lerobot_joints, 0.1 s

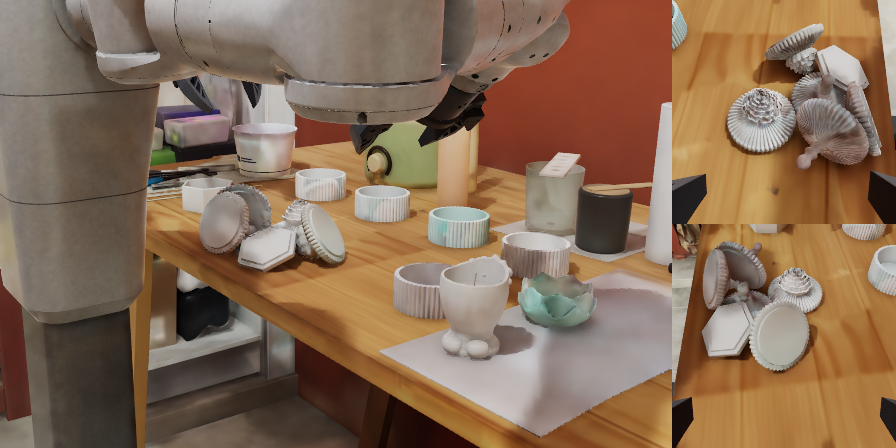R joints 8 2 -8 -120 54 21 63, 312 -170 188, 7 76 -64, 100 -9 1, 89. L joints 129 -4 -137 -115 -42 26 -78, 315 227 191, 6 -64 -77, -100 -8 -1, 90. Camera -332 -934 377, 57 78 -27, 81 -59 1
{"right_j1.pos": 7.8, "right_j2.pos": 2.3, "right_j3.pos": -7.6, "right_j4.pos": -120.4, "right_j5.pos": 54.1, "right_j6.pos": 21.0, "right_j7.pos": 63.3, "right_grip.pos": 99, "left_j1.pos": 128.6, "left_j2.pos": -3.5, "left_j3.pos": -137.1, "left_j4.pos": -114.9, "left_j5.pos": -41.6, "left_j6.pos": 25.9, "left_j7.pos": -77.9, "left_grip.pos": 100}

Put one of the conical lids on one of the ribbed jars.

{"right_j1.pos": 7.8, "right_j2.pos": 2.3, "right_j3.pos": -7.6, "right_j4.pos": -120.4, "right_j5.pos": 54.1, "right_j6.pos": 21.0, "right_j7.pos": 63.3, "right_grip.pos": 99, "left_j1.pos": 128.6, "left_j2.pos": -3.5, "left_j3.pos": -137.1, "left_j4.pos": -114.9, "left_j5.pos": -41.6, "left_j6.pos": 25.9, "left_j7.pos": -77.9, "left_grip.pos": 98}
